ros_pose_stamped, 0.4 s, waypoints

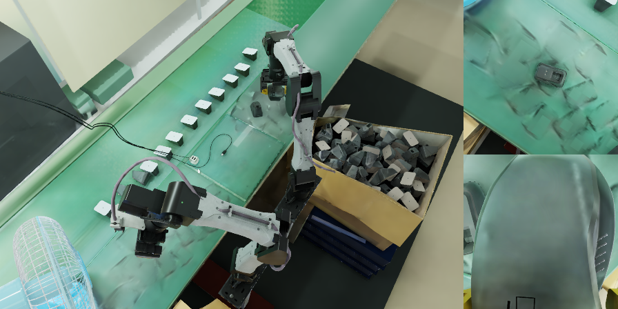R 275 -435 137, -7 -3 -100, -83 -55 7, 64. L 244 288 312, 42 22 -88, 56 -83 6, 93. Camera -103 396 1167, 30 -42 -86, -82 -57 0
right_pose: {position: {x: 0.2748, y: -0.4351, z: 0.1369}, orientation: {x: 0.879, y: -0.476, z: -0.025, w: 0.029}}
right_gripper: {position: 0.0638}
left_pose: {position: {x: 0.2436, y: 0.2880, z: 0.3123}, orientation: {x: -0.924, y: -0.292, z: -0.242, w: 0.042}}
left_gripper: {position: 0.0931}

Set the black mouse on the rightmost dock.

right_pose: {position: {x: 0.2608, y: -0.4583, z: 0.1384}, orientation: {x: 0.850, y: -0.522, z: -0.044, w: 0.054}}
right_gripper: {position: 0.0579}
left_pose: {position: {x: 0.2437, y: 0.2881, z: 0.3125}, orientation: {x: -0.924, y: -0.292, z: -0.243, w: 0.042}}
left_gripper: {position: 0.0937}
